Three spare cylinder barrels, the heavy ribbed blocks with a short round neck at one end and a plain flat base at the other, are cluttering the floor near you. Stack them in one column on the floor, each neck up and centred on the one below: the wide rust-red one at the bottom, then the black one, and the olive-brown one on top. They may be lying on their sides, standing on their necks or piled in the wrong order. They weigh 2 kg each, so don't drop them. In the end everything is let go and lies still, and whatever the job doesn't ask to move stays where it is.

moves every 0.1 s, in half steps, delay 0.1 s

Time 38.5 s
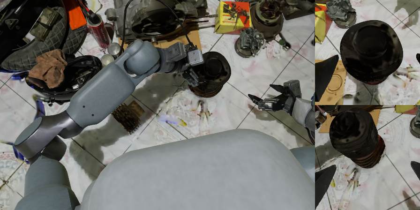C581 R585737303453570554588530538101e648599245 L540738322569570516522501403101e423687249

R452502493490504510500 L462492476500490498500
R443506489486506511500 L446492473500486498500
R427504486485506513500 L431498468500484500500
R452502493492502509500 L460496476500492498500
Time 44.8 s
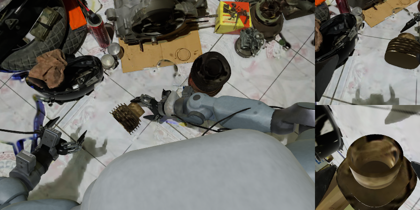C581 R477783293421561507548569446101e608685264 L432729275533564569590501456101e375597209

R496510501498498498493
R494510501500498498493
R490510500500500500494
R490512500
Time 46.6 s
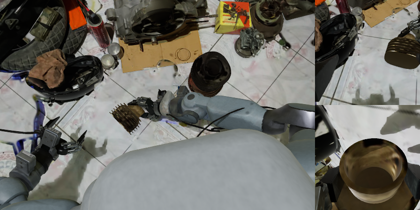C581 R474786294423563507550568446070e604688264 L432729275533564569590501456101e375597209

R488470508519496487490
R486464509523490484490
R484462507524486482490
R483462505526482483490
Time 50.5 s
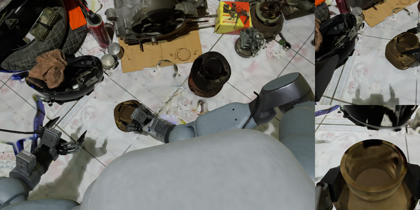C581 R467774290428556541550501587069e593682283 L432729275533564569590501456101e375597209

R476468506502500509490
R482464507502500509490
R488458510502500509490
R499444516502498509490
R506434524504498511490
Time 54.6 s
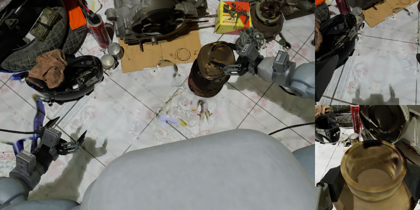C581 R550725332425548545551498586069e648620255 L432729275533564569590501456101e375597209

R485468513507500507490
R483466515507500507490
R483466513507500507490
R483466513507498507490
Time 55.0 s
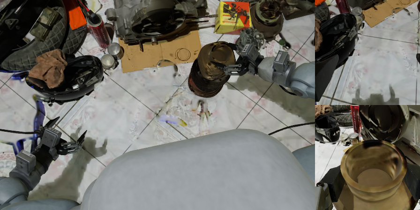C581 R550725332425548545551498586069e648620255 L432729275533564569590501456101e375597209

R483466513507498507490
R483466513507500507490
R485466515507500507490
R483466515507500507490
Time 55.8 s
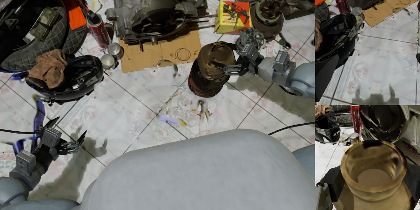C581 R550725332425548545551499586069e648620255 L432729275533564569590501456101e375597209

R484474511507498507490
R484480507507500507490
R485484505507500507490
R483486503505498505490
R483486505505500505490
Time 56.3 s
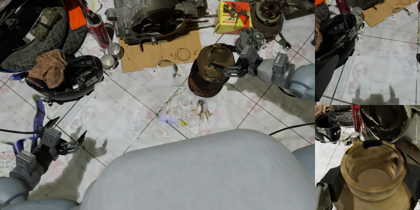C581 R550727330424548544550499587069e648621256 L432729275533564569590501456101e375597209

R484484507505500507490
R489488504503500507490
R491490504501500504490
R494494501
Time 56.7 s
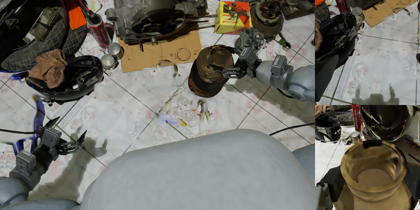C581 R550728330424547545551499586069e647622257 L432729275533564569590501456101e375597209

R496500499500500500490
R498504498
R501508496498500500490
R503508496
R503508496
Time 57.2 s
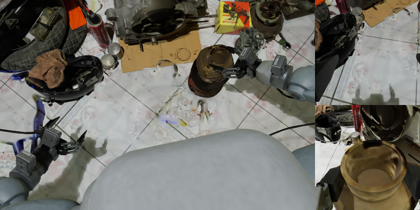C581 R550728331424547545551500586069e647622257 L432729275533564569590501456101e375597209

R501508496
R501508496498500498534
R501508496498500498534
R501504496498500500529
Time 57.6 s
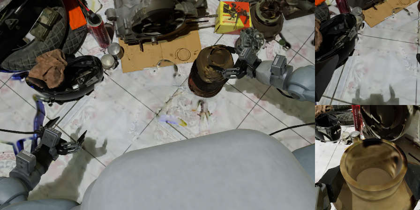C581 R550729330424548545551500586081e647622257 L432729275533564569590501456101e375597209

R500502498498500500512
hold
hold
hold
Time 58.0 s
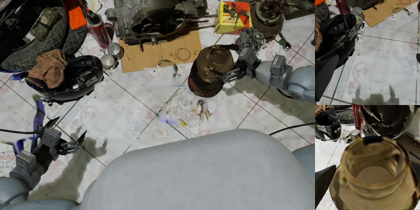C581 R550729330425549544551500586101e648621256 L432729275533564569590501456101e375597209

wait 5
R525490485503500505500
R548478471505500507500
R554488472502502502500
R552488471503500505500
R551488469506500509500
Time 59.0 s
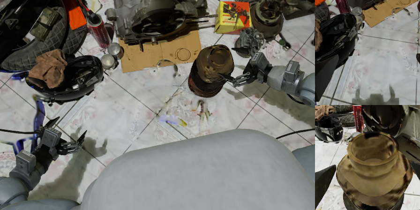C581 R557725325422544545550500586101e649618252 L432729275533564569590501456101e375597209

R556498472505502507500
R532502484
R527502489502500502500
R525496487503500505500
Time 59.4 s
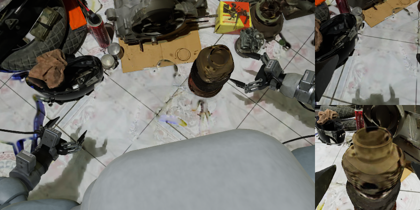C581 R565723321420537547550500586101e649615249 L432729275533564569590501456101e375597209

R532502484502502502500
R525502487502500502500
R520502490
R518502493502500502500
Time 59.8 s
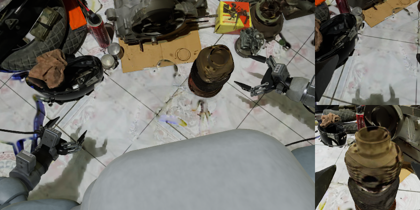C581 R570723318419535547550500587101e649614248 L432729275533564569590501456101e375597209

R516502493
R515498495500502500500
R513498498503502505500
R511498496505500505500
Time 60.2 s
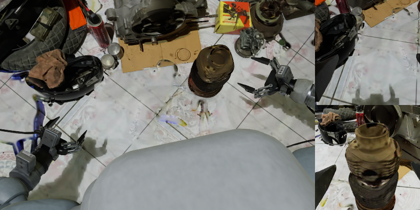C581 R572723317419536547551501586101e650614246 L432729275533564569590501456101e375597209

R509500498505500505500
R506500501505500505500e505530466
R501500504506500503500e503524476
R501500504
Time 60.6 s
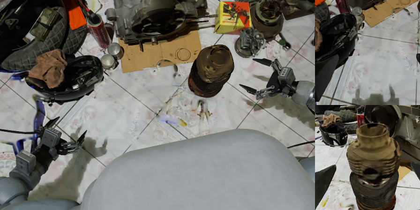C581 R573723316419533548551500586101e650617243 L432729275533564569590501456101e375597209

hold
hold
hold
hold
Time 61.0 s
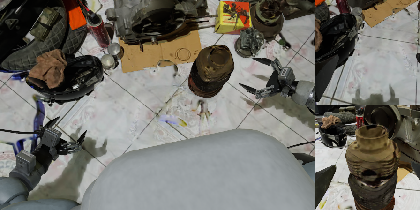C581 R573722316418533548551500586101e650618241 L432729275533564569590501456101e375597209

hold
hold
hold
hold
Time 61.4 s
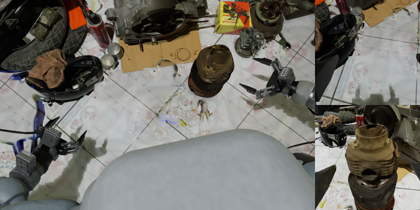C581 R573723316419533548551500586101e650618241 L432729275533564569590501456101e375597209

hold
hold
hold
hold
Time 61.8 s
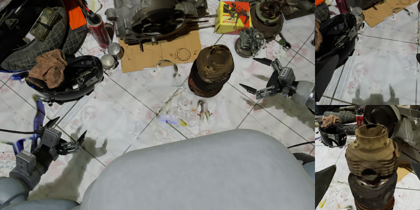C581 R573723316419533548551500586101e650618241 L432729275533564569590501456101e375597209

hold
hold
hold
hold
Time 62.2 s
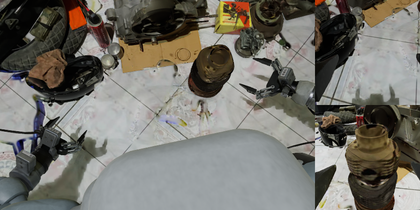C581 R573723316419533548551500586101e650618241 L432729275533564569590501456101e375597209

done
